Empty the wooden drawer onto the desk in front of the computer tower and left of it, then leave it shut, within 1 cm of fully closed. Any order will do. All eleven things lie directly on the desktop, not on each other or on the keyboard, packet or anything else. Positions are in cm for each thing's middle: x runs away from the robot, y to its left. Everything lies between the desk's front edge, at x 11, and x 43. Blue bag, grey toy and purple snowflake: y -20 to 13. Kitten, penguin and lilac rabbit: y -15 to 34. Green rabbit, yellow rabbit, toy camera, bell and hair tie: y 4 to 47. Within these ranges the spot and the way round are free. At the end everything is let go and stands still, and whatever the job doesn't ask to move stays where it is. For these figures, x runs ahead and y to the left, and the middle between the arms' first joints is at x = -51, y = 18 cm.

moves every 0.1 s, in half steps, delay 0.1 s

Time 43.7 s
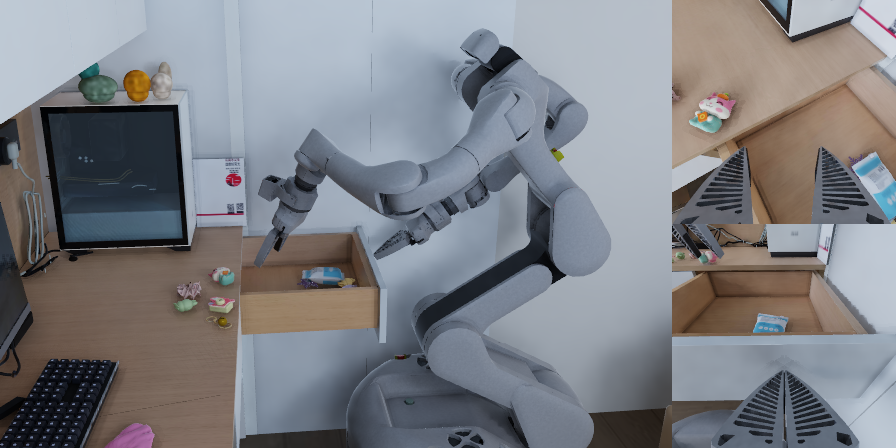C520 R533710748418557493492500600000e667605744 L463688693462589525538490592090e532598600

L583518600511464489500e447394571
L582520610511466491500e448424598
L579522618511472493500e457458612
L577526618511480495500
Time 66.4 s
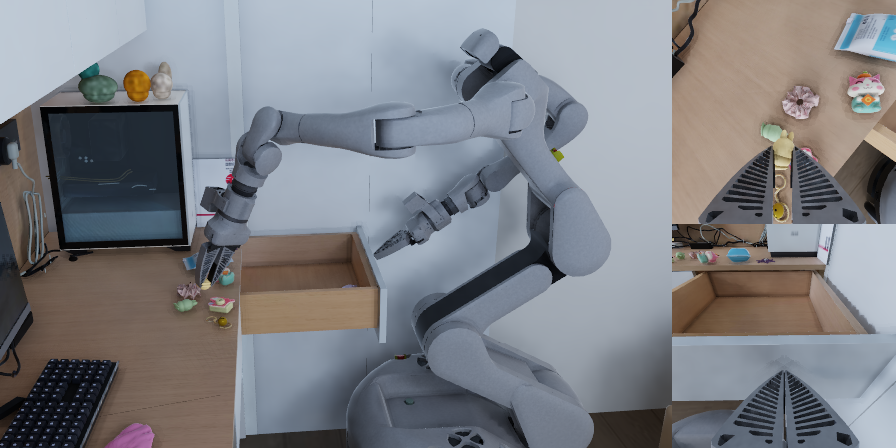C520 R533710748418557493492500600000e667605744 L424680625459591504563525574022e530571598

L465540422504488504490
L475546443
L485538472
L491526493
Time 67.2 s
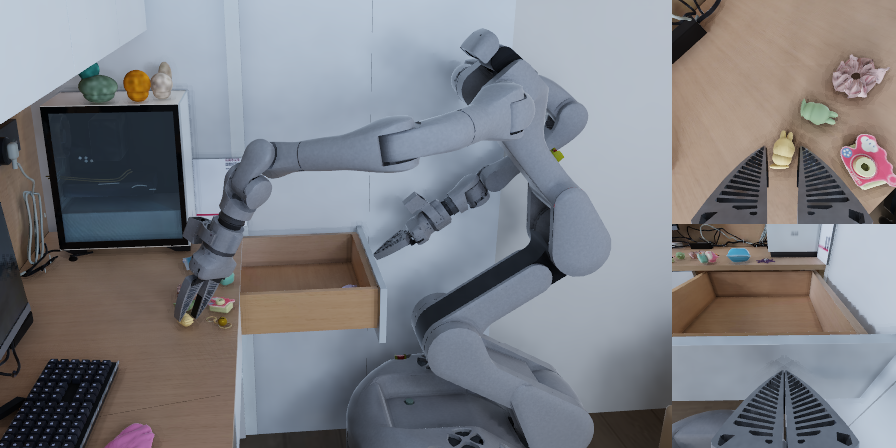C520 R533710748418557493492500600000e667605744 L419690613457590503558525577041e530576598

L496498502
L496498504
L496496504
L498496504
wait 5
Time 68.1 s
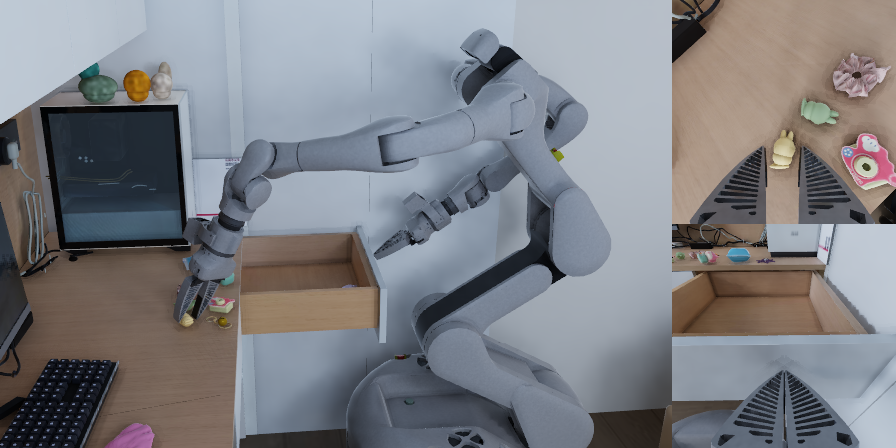C520 R533710748418557493492500600000e667605744 L419690613457590503558526577044e530575597

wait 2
L516472506
L531444513
L563430532496500496494
L587428553495502491494
L600444570491504485500
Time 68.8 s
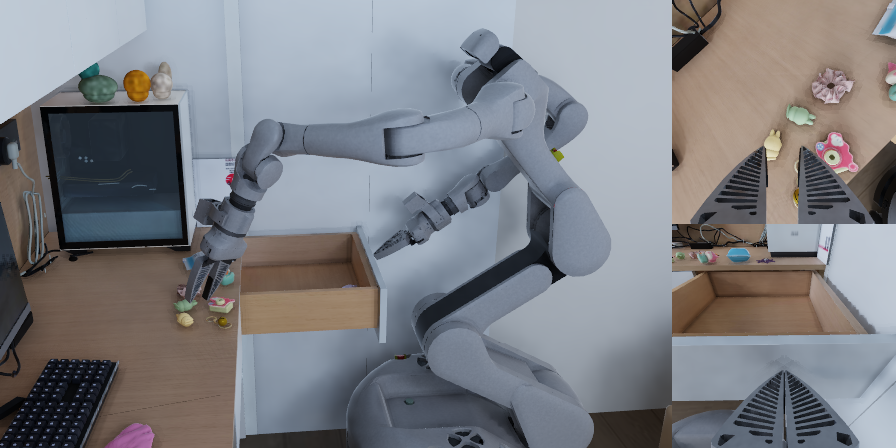C520 R533710748418557493492500600000e667605744 L430677622459591502560525577038e533571593

L603460574490504481500
L606480589490506479500
L606488593488508479500
L595482594488508479500e472424582
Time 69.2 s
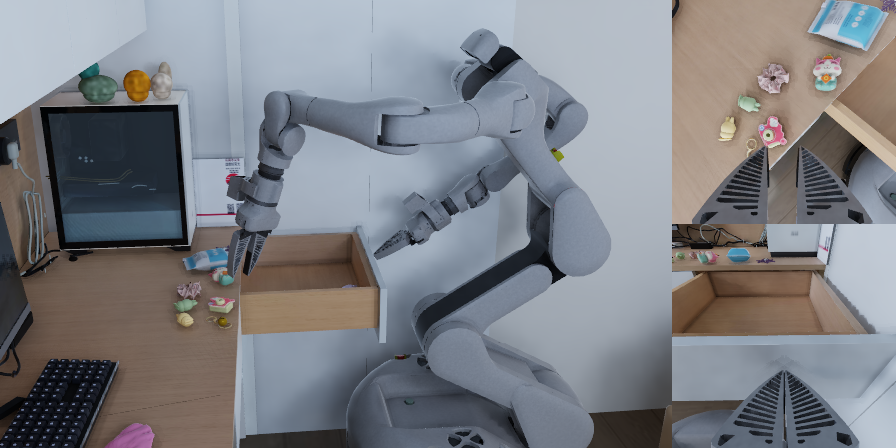C520 R533710748418557493492500600000e667605744 L453674639474596498565519574038e532563598

L589480597488508479500e471430594
L583488596488508483500
L587502597488510481500
L589518595490508479500
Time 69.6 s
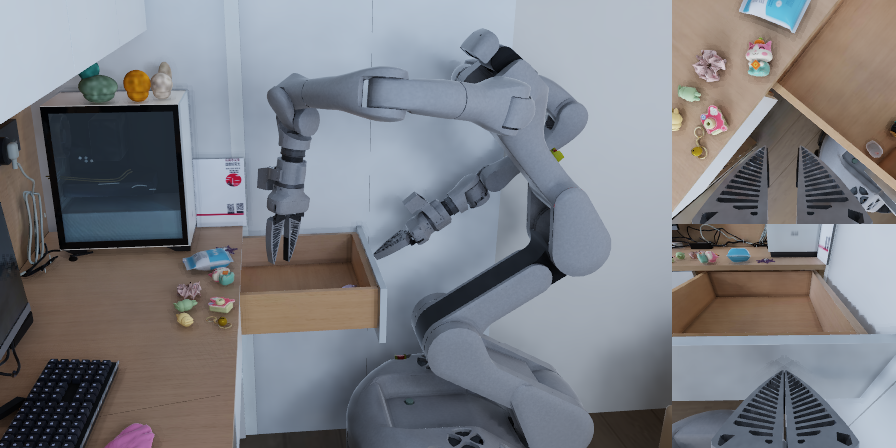C520 R533710748418557493492500600000e667605744 L474674658491599491571513569038e527553617

L591528593490508479500e490474626
L592542587490508481500e496488624
L590546589492508481500
L591568575494508481500
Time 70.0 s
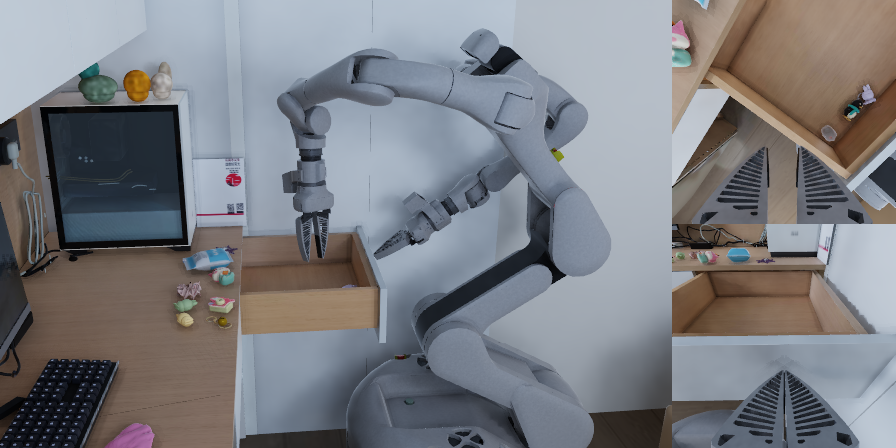C520 R533710748418557493492500600000e667605744 L494681675506599485575506565038e525553639

L592588563494508481500
L582602542495504485500e499558570
L570608527497504490500e499560552
L543588510
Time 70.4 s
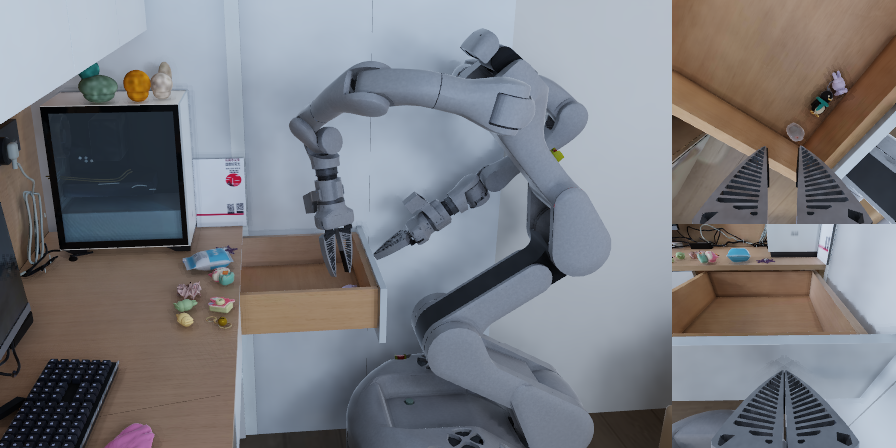C520 R533710748418557493492500600000e667605744 L508697684514597482578500563038e524561651

L530570499
L517540496
L508516497
L500504498
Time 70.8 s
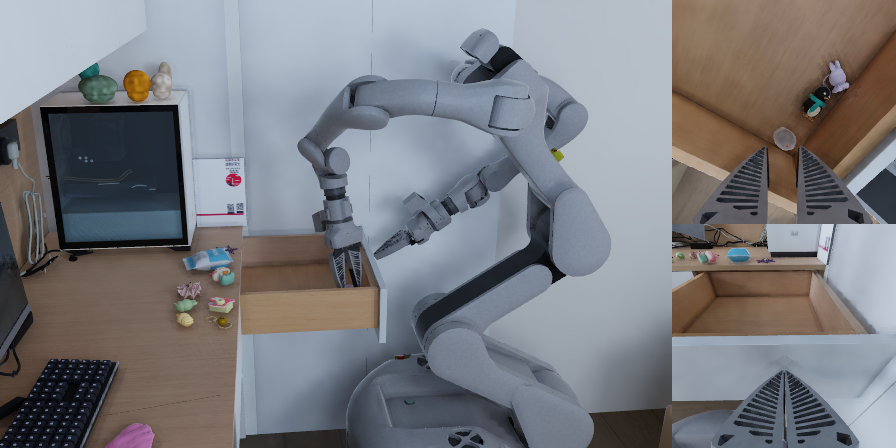C520 R533710748418557493492500600000e667605744 L513708684516597481578499562038e523568654

L500504498
L500504498
L500502498
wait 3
L505510494500496502500
L511520491
L515532493500494500500
L513542495500494498500
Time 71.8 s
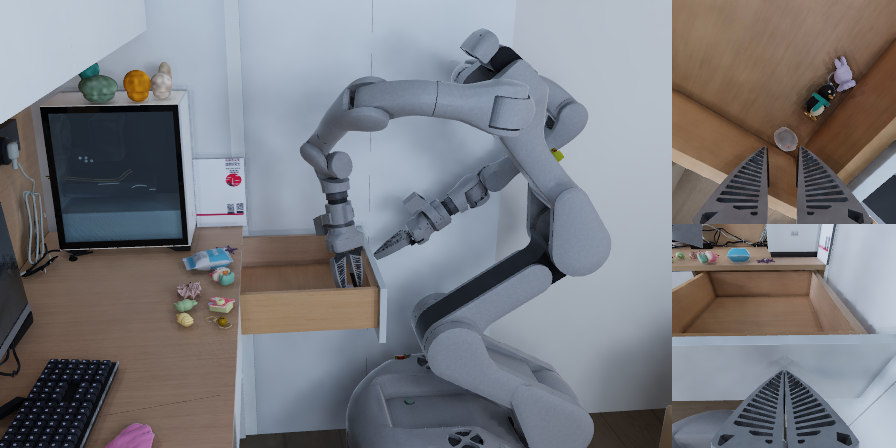C520 R533710748418557493492500600000e667605744 L514712683515597481577501564038e523570653

L512548499
L506548501
L508536503
L506526503
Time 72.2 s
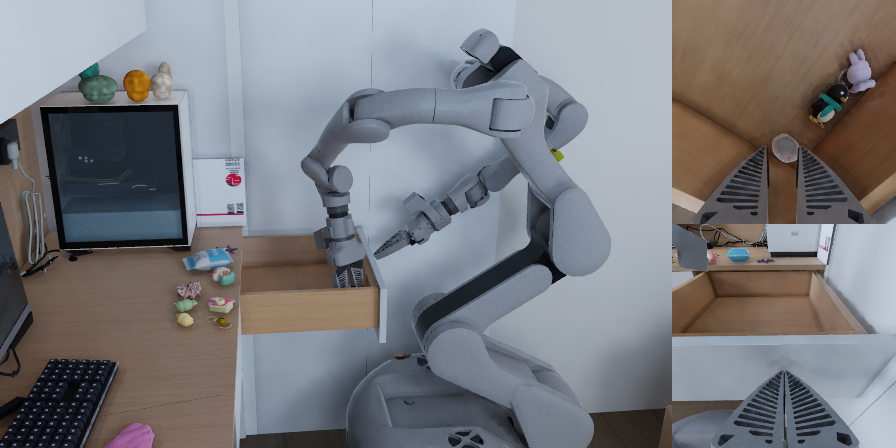C520 R533710748418557493492500600000e667605744 L515720682516597482576500565038e522575653

L504514502500500500462
L504504502500500500462
L502500502500500500483
L504500502500500500483
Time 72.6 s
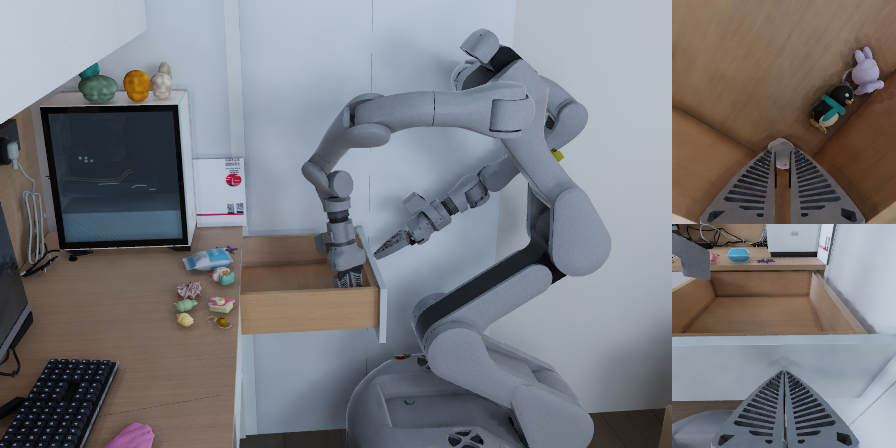C520 R533710748418557493492500600000e667605744 L515723682516597482576500565018e523577654

L504500502500500500483
L504484502
L502470500
L496444502
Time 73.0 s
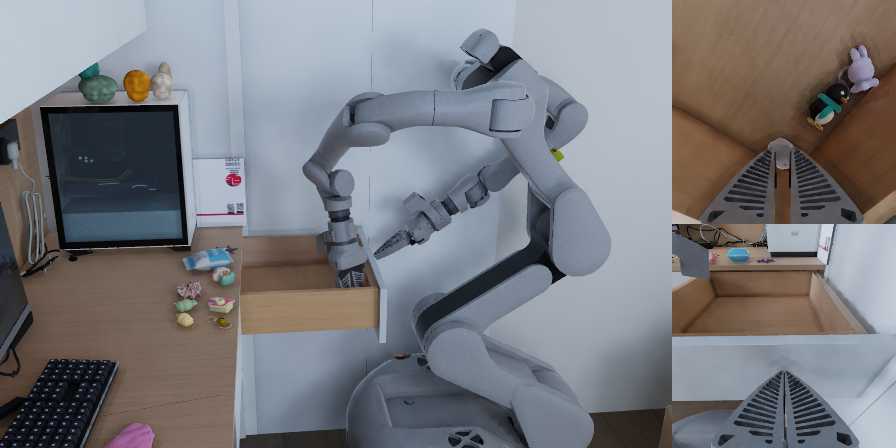C520 R533710748418557493492500600000e667605744 L516721682516597481576500565018e523576654

L494422503
L489414505
L490414503
L492448501
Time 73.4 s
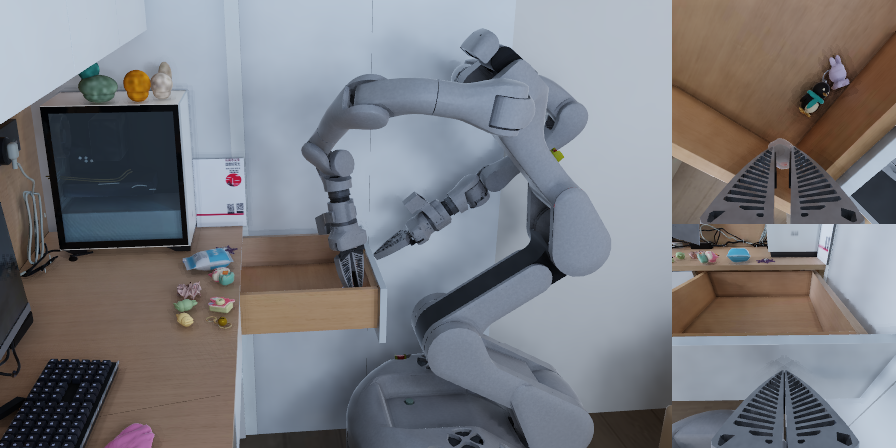C520 R533710748418557493492500600000e667605744 L516705684516597482576500566018e523566652

L492480497
L498496498
L500496498
L500496498
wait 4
L477478514
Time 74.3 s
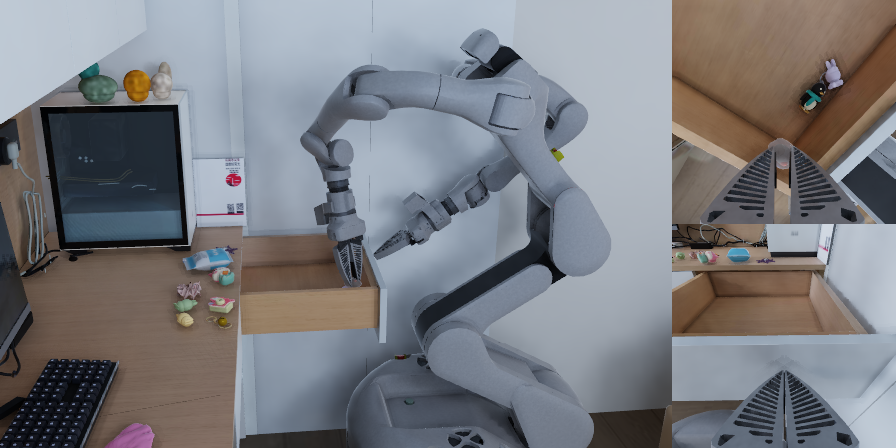C520 R533710748418557493492500600000e667605744 L515703684515597482576500565018e524562653

L453456528
L419450552509502511490
L393450568516504522490
L381456571521504528490
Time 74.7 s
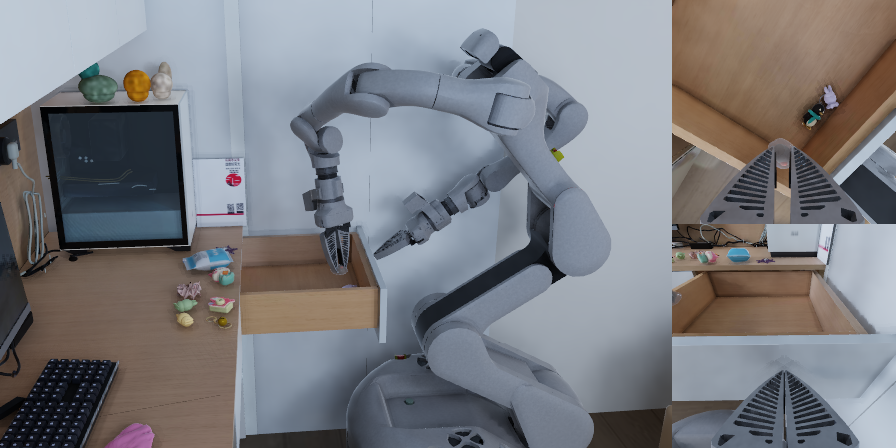C520 R533710748418557493492500600000e667605744 L500693694508599487577502564018e525560654

L377462571523504532490
L374468574527504537490
L376470576528504539490
L376474576528506539490
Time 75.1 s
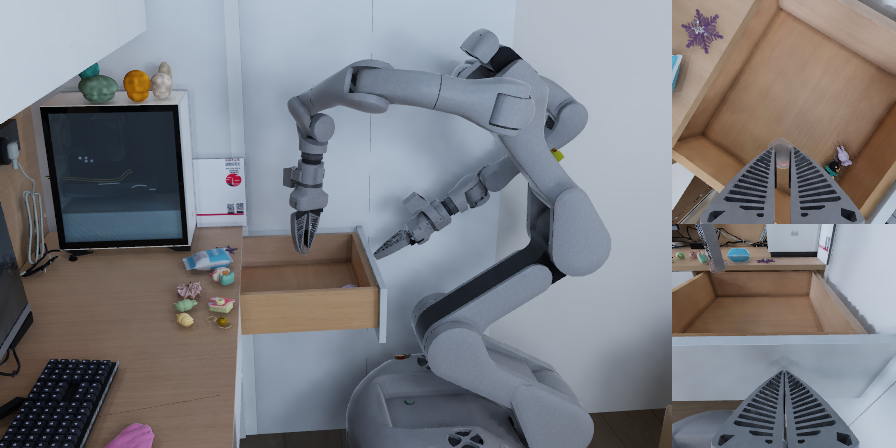C520 R533710748418557493492500600000e667605744 L474686709482598505578511562017e524558649

L378480577528506539490
L380488579527504537490
L380492581525504535490
L386504577521504528490
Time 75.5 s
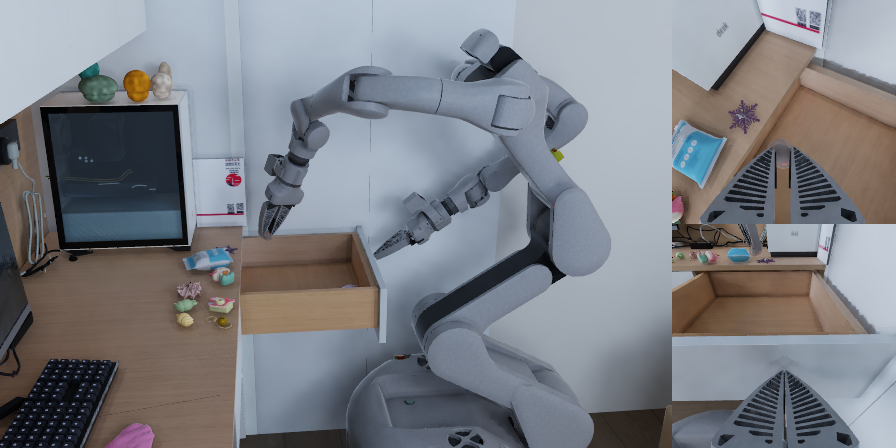C520 R533710748418557493492500600000e667605744 L451682722459589521576520562017e523561646

L396514574518504524490e495572536
L420528561511504515490e503572551
L447550545506502505490
L473542532
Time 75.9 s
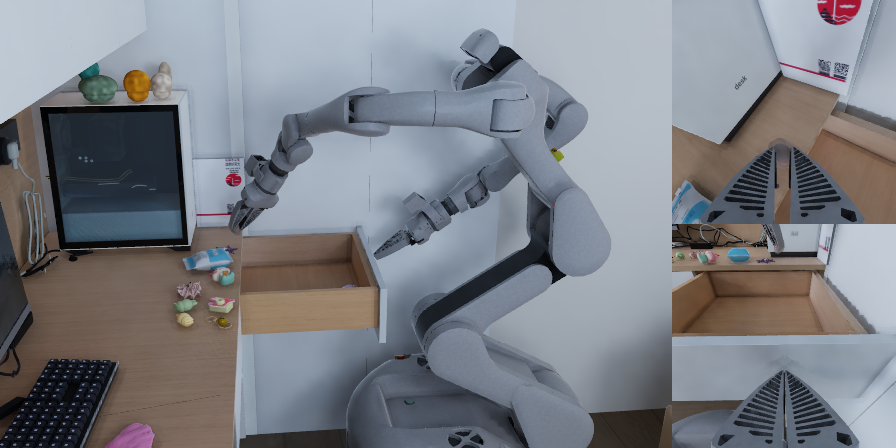C520 R533710748418557493492500600000e667605744 L429685735447579531574525562017e523573654

L490530521
L499520512500500500522
L499512506500500500522
L503506506500502500519
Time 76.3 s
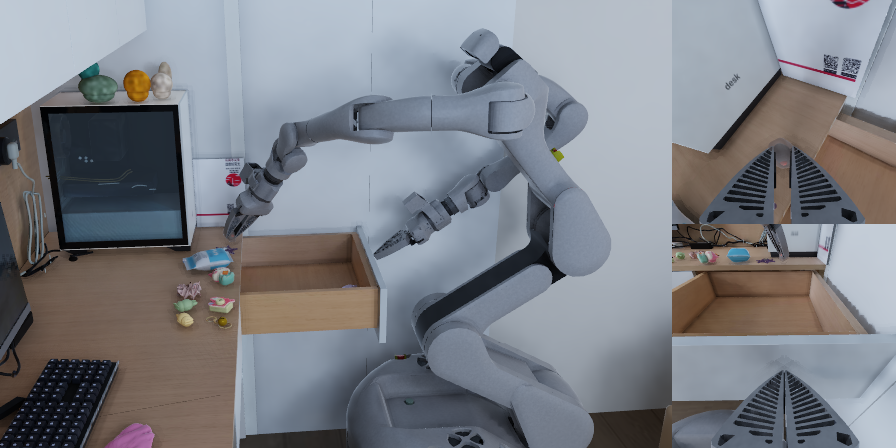C520 R533710748418557493492500600000e667605744 L427689737447579531574525562026e525578660

L502504502e497508494
L500502502e497508494
L504510498
L504508498
